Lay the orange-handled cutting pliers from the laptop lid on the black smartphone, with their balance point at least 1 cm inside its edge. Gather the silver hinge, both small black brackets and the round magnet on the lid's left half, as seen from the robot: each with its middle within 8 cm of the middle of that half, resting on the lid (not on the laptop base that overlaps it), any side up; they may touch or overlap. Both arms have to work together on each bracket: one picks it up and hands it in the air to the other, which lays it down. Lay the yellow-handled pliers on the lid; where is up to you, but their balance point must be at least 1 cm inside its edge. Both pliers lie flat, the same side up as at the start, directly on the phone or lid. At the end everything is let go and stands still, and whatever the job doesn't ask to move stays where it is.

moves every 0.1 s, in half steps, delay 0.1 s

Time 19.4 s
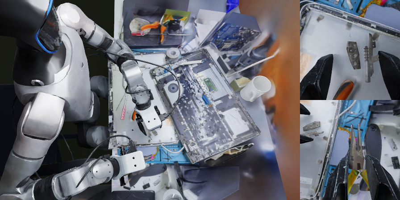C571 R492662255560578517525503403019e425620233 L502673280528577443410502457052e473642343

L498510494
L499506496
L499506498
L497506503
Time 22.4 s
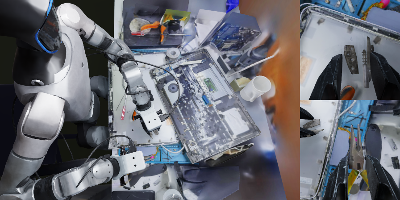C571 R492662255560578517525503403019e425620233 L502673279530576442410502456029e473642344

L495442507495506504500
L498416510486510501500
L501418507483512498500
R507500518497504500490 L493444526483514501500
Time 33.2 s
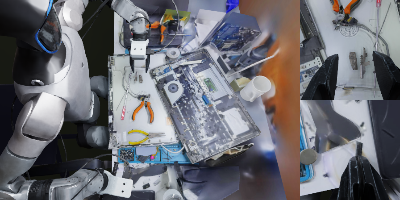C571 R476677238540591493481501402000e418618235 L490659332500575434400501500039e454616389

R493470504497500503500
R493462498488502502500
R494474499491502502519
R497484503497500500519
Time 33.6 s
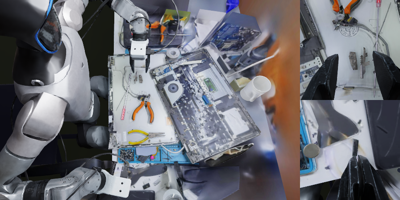C571 R474673237538592490480497402002e418616235 L490659332500575434400501500039e454616389

R500494503500500500514
R500496503
R499498506
R501498504
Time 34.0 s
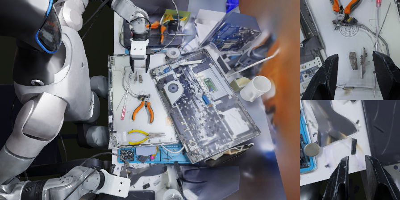C571 R474672237538592488479496402018e418615235 L490659332500575434400501500039e454616389

hold
hold
hold
hold
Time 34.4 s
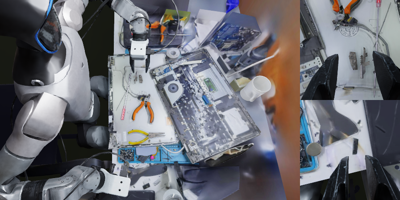C571 R474672238538592489480496402018e418615234 L490659332500575434400501500039e454616389

hold
R507510499500504500500
R513518500500506500500
R511524501501508502500
R504522499501508502500
R502520496
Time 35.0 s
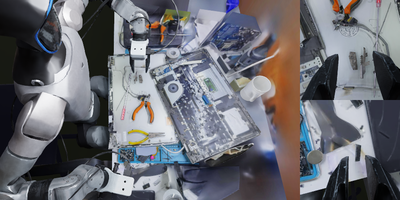C571 R477674238538592488478497403018e420618234 L490659332500575434400501500039e454616389

R502518496
R503518495
R502512496
R502512496
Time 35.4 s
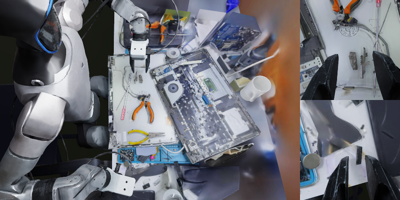C571 R477676238537592488476497403018e421620235 L490659332500575434400501500039e454616389

R502512496
R502510496
R499506496
R497504497
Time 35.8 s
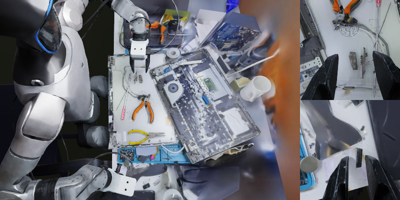C571 R478678238538592488476497403018e421621235 L490659332500575434400501500039e454616389

R499504498
R499504498
R499504498
R497504497
R499504498
R497504497
R496504498
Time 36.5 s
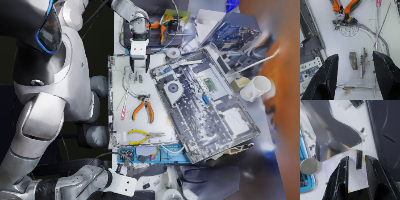C571 R478678238538592488476497403019e421621235 L490659332500575434400501500039e454616389

R496502498
R494504499
R494502499500500503481
R494502499500500503481
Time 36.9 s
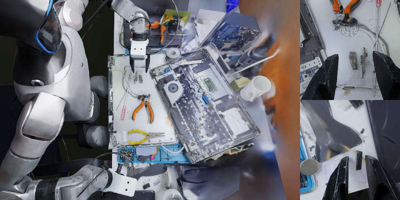C571 R479678238538592488476498403013e421621235 L490659332500575434400501500039e454616389

R496502498498500501493
R496502498498500501493
R496502498498500501493
R496502498
R496502498
R496502498
R496502498
R496502498
R496502498
R494502499
R496502498
R484474503 L506496492497496497500
R473446504 L514492483493492495500
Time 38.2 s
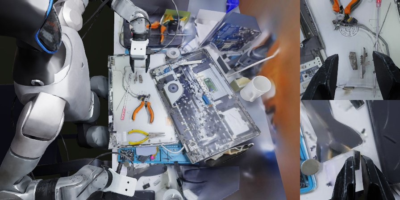C571 R478678237538592487475497403007e421620235 L490659332501575434400501500039e454616389

R485446510 L512492483493492495500
R507434512505492488493 L513492481493492495500
R509426511510488484493 L515492480493490495500
R508434509509490485493 L512494483493490495500
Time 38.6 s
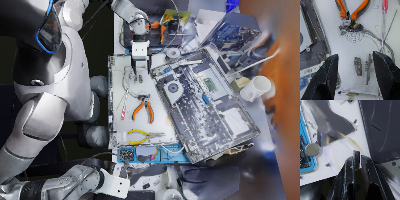C571 R473669237537592487476496403007e417614235 L492658329506573432400504495039e455617388

R526446522513484479493 L515492480492490494500
R538458536518478472493 L517490476492488494500
R544468547520474468493 L518490472489486493500
R549476550517472468493 L520490474489486493500
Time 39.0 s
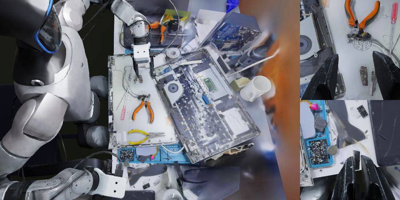C571 R476661242548588500486508401007e414611236 L495657326513570430401506488039e455619388

R553482558517472468493 L521488472490486490500
R551486562519472469493 L521490472491486492500
R550488565520472471493e514526501 L520492474491486492500
R552488566520470471493e520526499 L520492474489486493500
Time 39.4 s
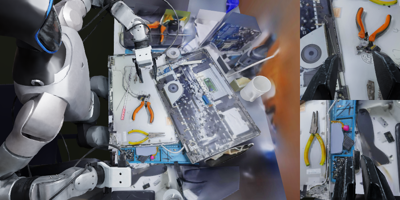C571 R485658251562576518504520402007e415618237 L498655321523565427403510478039e456622386

R553488571520472471493 L520492474490486490500
R554490569519474469493 L520492474491486492500
R536492553513482479493 L513494481493492495500
R535494552513482484493 L512494483493492495500
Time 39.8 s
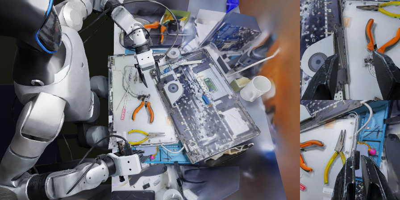C571 R494657262569562536523529407007e420624237 L502655317532559426406513470039e457626384

R539492561514478486493 L515494480492490494500
R536492553513482487493 L513494481493492495500
R529498551507478505494 L512496480493490495500
R529498551502474519494 L515496477494488492500
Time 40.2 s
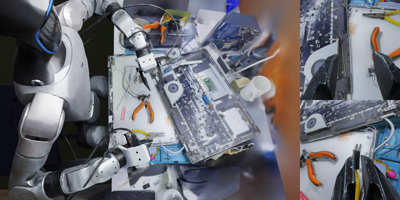C571 R500656270569555547535532412007e428628237 L504654314538555426408514464039e458629382

R532498561503468529493e620486469 L516494472490488490500
R525504562504468536493e621482484 L517498473491488492500
R525506562505468537494 L518498475491488492500
R525508565503468539494 L520498474492486491500
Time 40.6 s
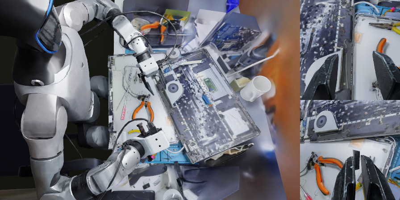C571 R508655280552563558546537419007e447627234 L507653310546549426412515455039e459633379

R523510559501470536494 L519500476492486491500
R519510552500474531494 L515500477494488492500
R516506544502478527494 L512500483495490494500
R509502526503488516494 L505498488496496495500
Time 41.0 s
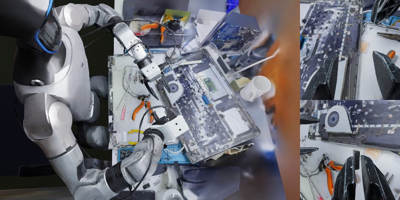C571 R513656290528571565551546428007e466625238 L511653306554543428417516447039e460637376

R512498518500490510494 L504500489499498496500
R515492521502490506494 L504500489499498496500
R520488525502488506494 L503498487496498495500e496516485
R516490520502492506494e531474513 L504498489e497514487
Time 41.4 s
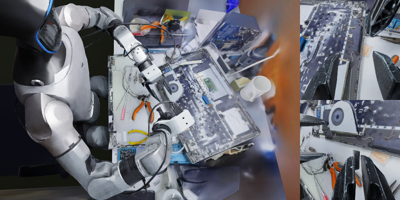C571 R514658293517573566551551431007e473623242 L512654305556542429418516445039e460638374

R515488519503492503494e527472511 L504496492498498494500
R515486521504492502494 L505496493
R516482526507492502494 L502494490499498496500
R518484522504492502494 L501496489497498497500
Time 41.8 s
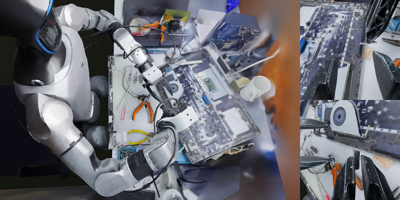C571 R515658295511574567552553433007e477620244 L513654304558540429420517443039e459640372

R515484516 L500496490
R510484510 L498498491
R509482508503498495494 L495498494
R510478510504498492494 L495498494
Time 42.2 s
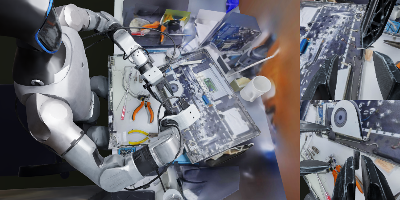C571 R516659297507574567551555434007e479619246 L514654304560539430421517441039e460641371

R512478508502498493494 L495496494
R512478508504498492494 L495496494
R509482508503500495494 L495496494
R505488506 L498496494
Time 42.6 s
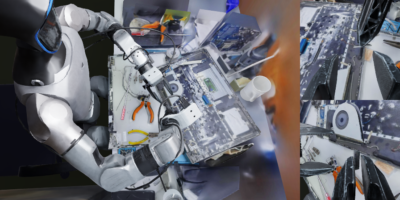C571 R517658297508574567553554434007e480619246 L513654303560539430421517442039e459641371

R504492505 L499498496
R501494504
hold
hold
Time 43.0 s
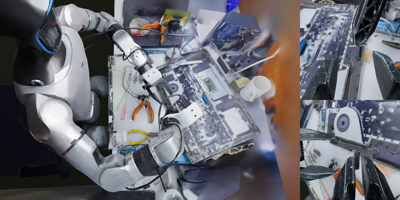C571 R518657298509573568553554435007e480618246 L513654303560539430420517442039e460641371

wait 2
L505506491
L508512481
L509516480
L507514489
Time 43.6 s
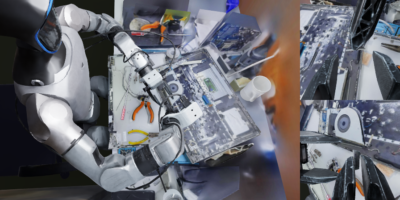C571 R517656298509573568553554435007e480618246 L514654300559538429420517442039e460641370

L506510492
L508508491
L511508488
L511508491
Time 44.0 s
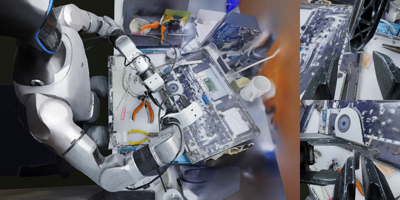C571 R517656298509573568553554435007e480618246 L515656298559538429420517442039e462642367

L509508492
L510508490
L506506492
L503504497
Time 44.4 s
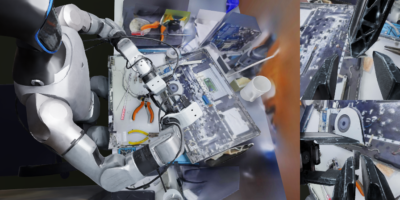C571 R517656298509573568553554435007e480618246 L516657297560539430420517442039e463643366

hold
hold
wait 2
L500500500500500500461
L501500502500500500461
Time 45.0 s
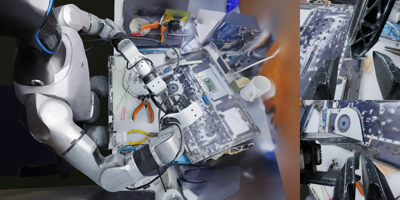C571 R517656298509573568553554435007e480618246 L517657296560538429420517442033e463643365

L501500502500500500474
L501500502500500500475
L500500500500500500475
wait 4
R500500500500500500514
R500500500500500500511
R500500500500500500508
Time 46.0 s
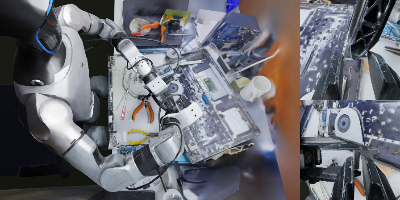C571 R517656298509573568553554435013e480618246 L517657296559538429420517442026e463643365

hold
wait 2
R484486490496498493500
R469472479493496485500
R456474487491492479505 L486494527501500502490
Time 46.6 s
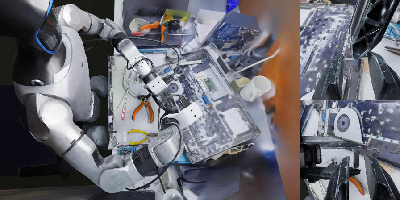C571 R517655296511574567554552434017e479619245 L517657296559538429420517442026e463642366

R451486504490490475505 L471490553502502506490
R453494515490490475500 L463484562501502507490
R453500515490492472500e465508477 L463482559499504508490
R450508515490492472500e464510478 L464488563500504510490
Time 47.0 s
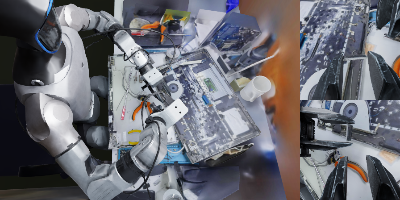C571 R508654296518576562564539434021e472620240 L513657305558542431420517443026e458640373

R447514515490492475500 L468492568502504512490
R448520519488494476507 L468492565499504511490
R451526517485496476507 L469492567499504511490
R452530514484496477500 L472494567500504510490
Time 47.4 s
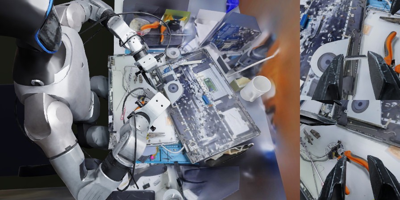C571 R500656299528577558571524434026e466623237 L506657318553549431417512445026e451633382

R447538515483496476505 L472496567503512510490
R442546514480498472505 L472500570507518512490
R447542515482498478500 L480504561508514509490
R469524507489498486500 L481508562510516510490e479472512
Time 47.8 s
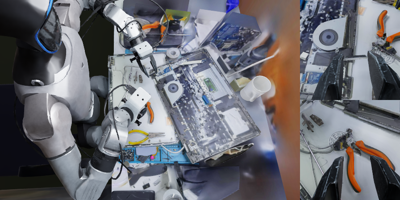C571 R491662302537577551575508434032e462629238 L501658330544555429413508452026e444625388

R487512500494498492500 L475512567512520511490e482474510
R490508498 L484512565514518507490
R490506498 L482514566515518509490
R490506498 L477518570515520511490
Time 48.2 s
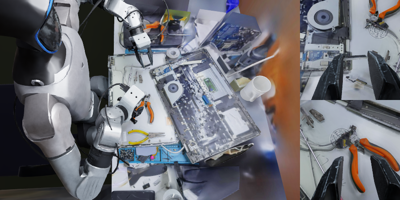C571 R490664302541577549575502434032e460631240 L497659339531562428407505464026e442620390

R490508498 L479518566515516511490
R494506499 L482526556512514508490
R496504501 L484532547511512507490
L487534541509510505490
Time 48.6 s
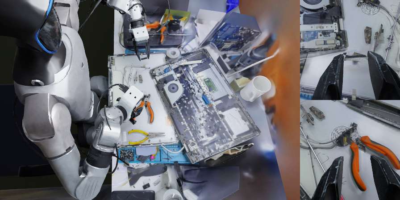C571 R489664302541577549576501435032e460631240 L493663348520569430403502475026e442618390

L493534526504504505490
L497532515
L499528511
L499524511
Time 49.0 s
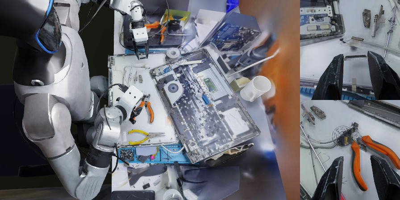C571 R488664302540577549576502435032e460632240 L492668352516570431402501479026e442621389

L499520508
L501518507
L501514507
L501514507
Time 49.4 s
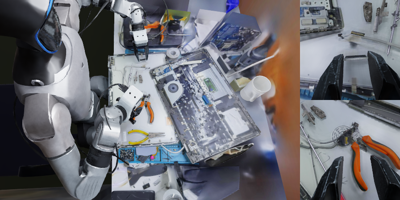C571 R488665302540577549576502435032e460632240 L492672352515571431402501479026e443623388

L499514508
L501510507501498502514
L501506507501498502508
L499504506501498502506
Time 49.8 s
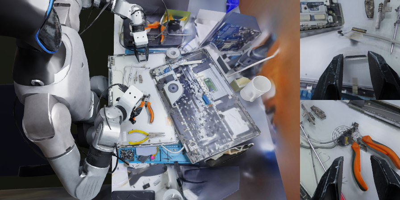C571 R488665302540577549576502435032e460632240 L492673352515571431402501479031e443625388

L499502506
L499502506
L499500506
L499500506
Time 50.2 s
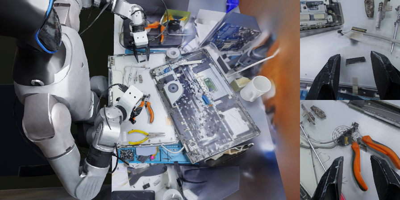C571 R488665302540577549576502435032e460632240 L492674352515571431402501480034e443625388

L499500506
hold
hold
hold
hold
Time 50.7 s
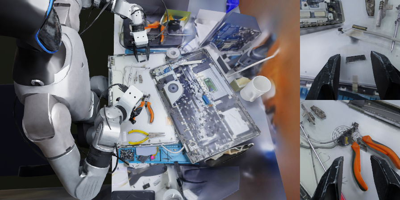C571 R488665302540577549576502435032e459632240 L492674353516571431402501478034e443624388

hold
R504520499498494501500 L500486500
R508540501500488500500 L500472500
R510542500498492501500 L500454497502502499500
R510530500 L501450494502506499500
R506516501 L501452494502506499500
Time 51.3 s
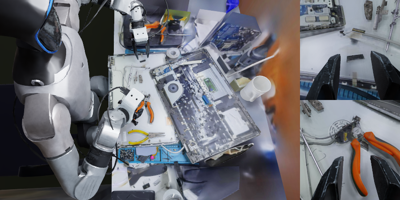C571 R489670302538578550579502438032e458633240 L492669354515572432402501479034e442621389

R503514500 L501462494501506502500
R502510499 L503468495
R502510499 L502474496
R501506502 L502478496502502499500
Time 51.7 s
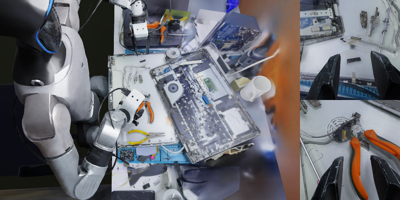C571 R489672302538578550579502438032e457633240 L492663353513573433402500482034e443616390

R502506499 L503478497
R500506500 L500482497500504500500
R502504499 L502486499
R502506499 L502492499
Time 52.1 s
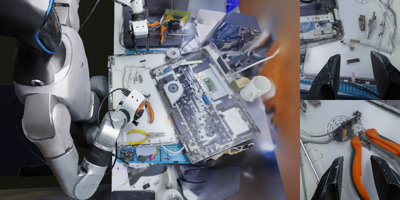C571 R489673303538578550579502438032e457633240 L491659353512573433401500483034e443614391

R503508500 L503496500
R502508499 L504496499
R502504499e503492495 L504496499
R500502500502500499467e503492495 L503496500
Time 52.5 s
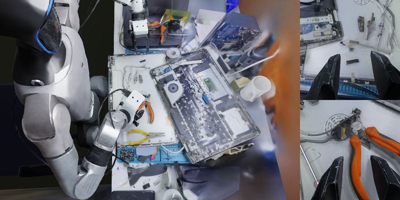C571 R489674302538578550579501438032e457633240 L492659353511573433401500483034e443614391

R500500500500500500467
R501500502503500500481
R501500502501500502482
R503498500500500500482
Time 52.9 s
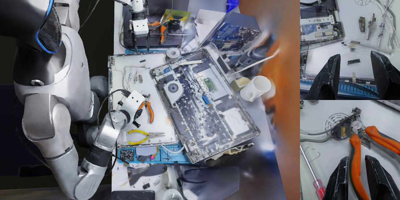C571 R489675302538578550579501438018e457633239 L492658353512573433401500483034e443614391

R500500500500500500483
hold
hold
hold
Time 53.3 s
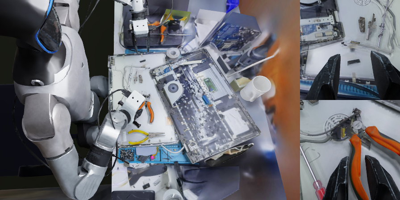C571 R489675302538578550579502438018e457632239 L492658353512573433401501484034e443614391

hold
R500496490
R496494480
R494490471
R494484471
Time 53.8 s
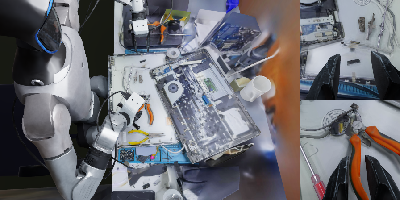C571 R489675300537578550579502438018e456630237 L492658353512573433401500484034e443614391

R501458479
R504434489
R502424499510514500490
R502428499513530503490
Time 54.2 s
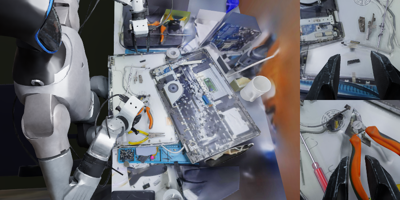C571 R489668296539578550578501437018e455625234 L492658353512573433401500484034e443614391

R520446499518540503490
R536460496519542505490
R556478493518544503490
R566490489518546506490
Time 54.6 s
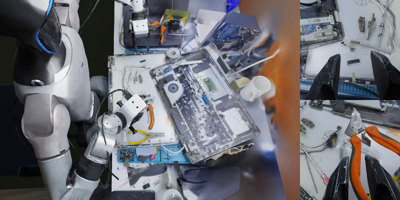C571 R492659296548574547563509422018e455624233 L492658353512573433401500484034e443614391

R569496487518546503490
R569500480517546504490
R556500464517546502490
R545502450517546504490
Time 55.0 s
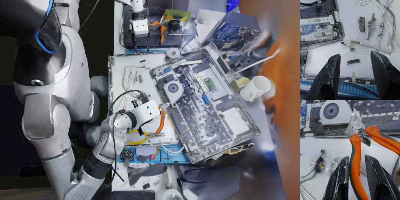C571 R503659294558571540540519410018e455628235 L492658353512573433401500484034e443614391

R525500433510546502490
R516498425503546500490
R500500418496542501490
R491496420493540501490
